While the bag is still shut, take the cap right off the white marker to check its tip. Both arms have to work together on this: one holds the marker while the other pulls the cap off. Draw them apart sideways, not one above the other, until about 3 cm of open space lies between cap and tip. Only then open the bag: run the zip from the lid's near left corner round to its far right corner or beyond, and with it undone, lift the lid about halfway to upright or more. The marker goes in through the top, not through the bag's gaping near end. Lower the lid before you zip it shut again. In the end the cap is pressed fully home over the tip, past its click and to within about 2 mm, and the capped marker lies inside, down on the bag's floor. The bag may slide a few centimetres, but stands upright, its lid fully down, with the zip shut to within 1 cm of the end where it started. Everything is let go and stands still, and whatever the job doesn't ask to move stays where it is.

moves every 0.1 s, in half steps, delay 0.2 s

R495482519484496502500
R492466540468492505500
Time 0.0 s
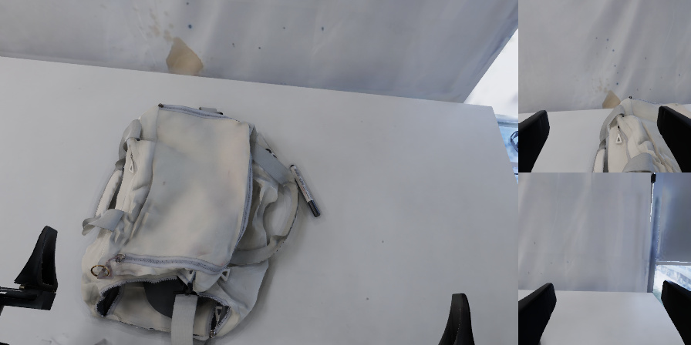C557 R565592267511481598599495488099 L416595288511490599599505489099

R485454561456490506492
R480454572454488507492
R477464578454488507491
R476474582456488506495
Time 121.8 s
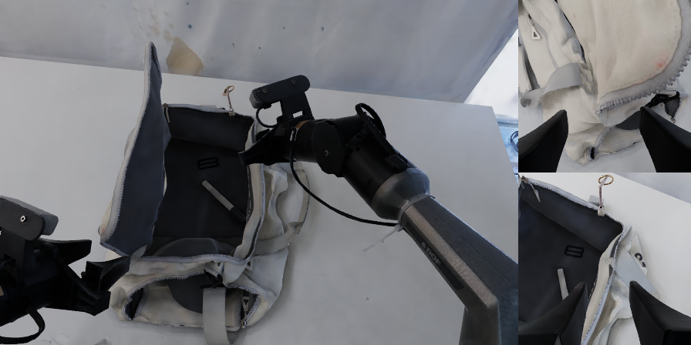C557 R504613341465572560590509543039 L442609285539573556591479464064

R569480532507528509500 L508500527501476478500
R552486523505520505500 L505498519499480482500
R543486518505518505505 L504494514502490490500
R539488517505516505505 L503494508503496495500
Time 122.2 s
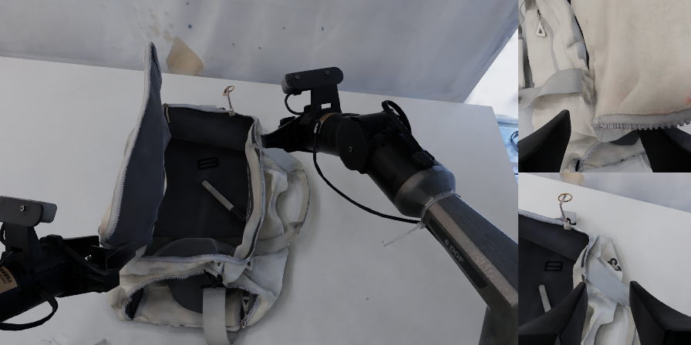C557 R514610346470569566595512530039 L443610289539570559592468477060

R539486517505516505500 L503494506
R537488515505514505500 L503496504
R532488513505512503500 L503494504
R528490512505510503500 L503494504
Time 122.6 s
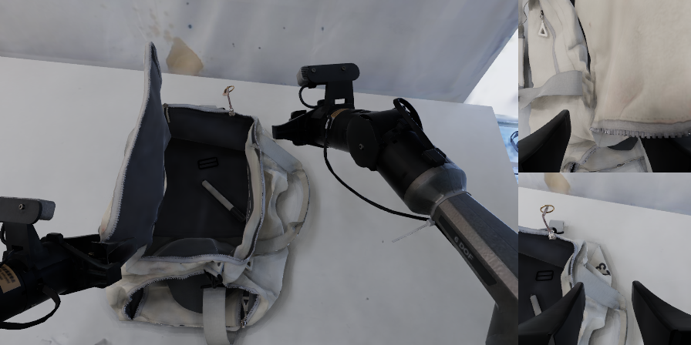C557 R518610348474568569596514523044 L443610289539570560592468478060

R528490510504510501500 L501494506
R528488510504510501500 L501494506
R526488510505510503500 L503494504
R522490509504508501500 L503494504
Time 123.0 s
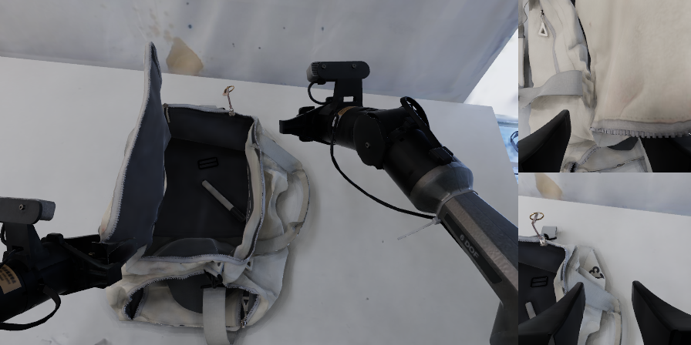C557 R521609349476567570597515519044 L443610289539570560592468478060

R515490508504504501500 L503494506
R511490504 L503494504
R511490504 L503494504
R509490505 L503494504
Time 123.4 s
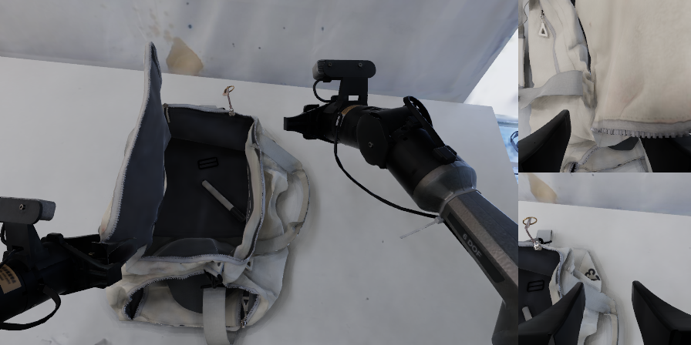C557 R523609349478567571597516516044 L443610289539570560592468478060

R509490505 L503494504
R509490505 L503494504
R509492505 L501494504
R509492505 L501496504
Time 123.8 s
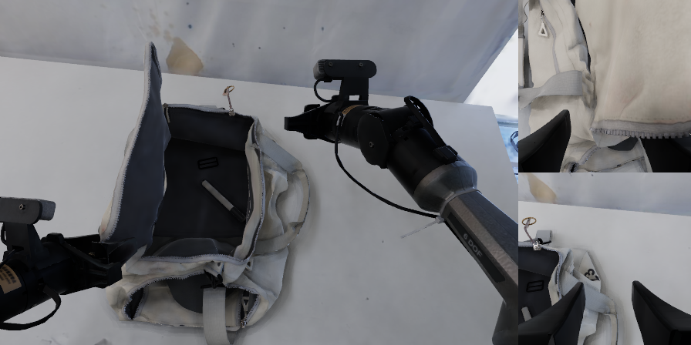C557 R523609350478567571597516516044 L444610289539570560592468478060

R509490505 L501496504
R509490505 L501496504
R509492505 L501496504
R509492505 L501496504
R507490505 L502496502
R509492505 L502496502
R507492505 L501496504
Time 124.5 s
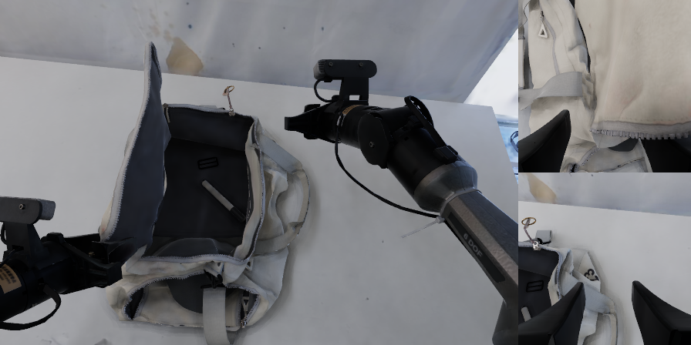C557 R523609350478567571597515516044 L444610289539570560592468478060

R507490503 L501496504
R509490505 L513494506507512507500
R507492505 L528490510512524514500
R507492503 L539488515517532520500
R508492503 L543480518521536521500
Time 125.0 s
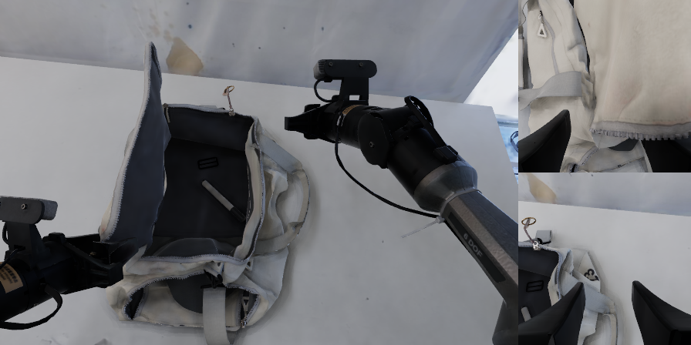C557 R523609350478567571597515516044 L445611289539571559592471474060

R507490505 L541476520524536523500
R507492505 L541476520524536525500
R507492503 L539480520524534527500
R507492503 L539480520526532526500
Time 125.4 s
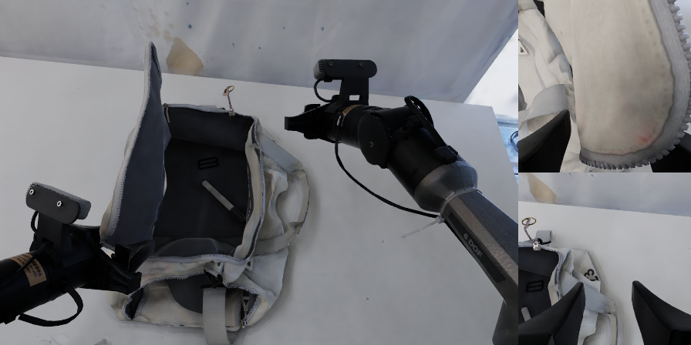C557 R523609350478567571597515516044 L451610292541571557588487454060

R507492503 L539482520526532526500
R507492503 L541482518526532526500
R507492503 L543484516526532524500
R507494503 L542486514524532525500
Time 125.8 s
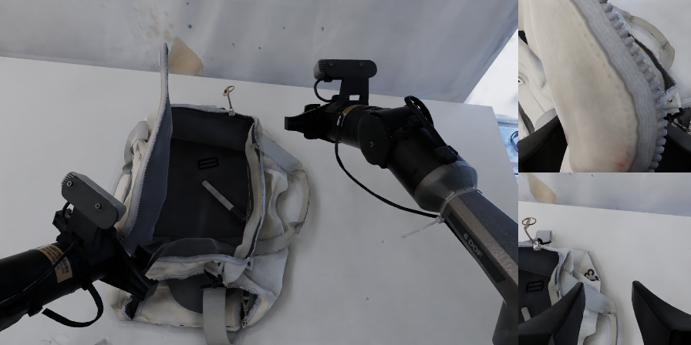C557 R523609350478566571597515516044 L456609294539572558578507438060

R507496503 L542488514524532525500
L542488512524534525500
L540490510524536525500
L538490509524536525500
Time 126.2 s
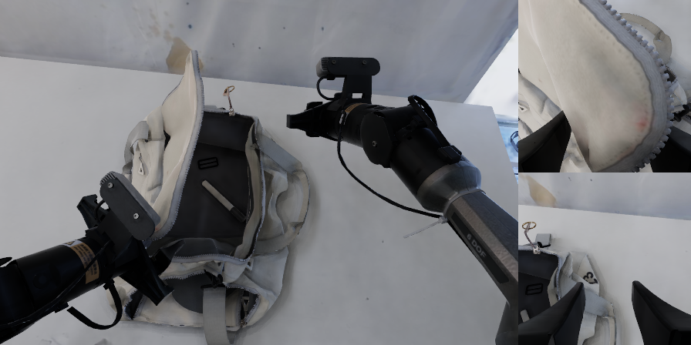C557 R524608350478565572598515516044 L462610296537572558564526427060

L538490509524536523500
L538492509522536523500
L535494507522536523500
L535494505522536523500
